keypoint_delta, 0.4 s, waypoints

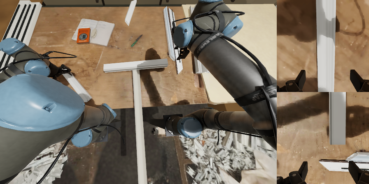R 278 506 421, -1 100 0, -6 0 100, 82. L -520 632 286, 1 100 -1, 72 0 69, 88. Camera 737, 3 96 28, 100 -3 0

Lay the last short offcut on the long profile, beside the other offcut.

R500500500500500495500500504 L499602499499501499499501499
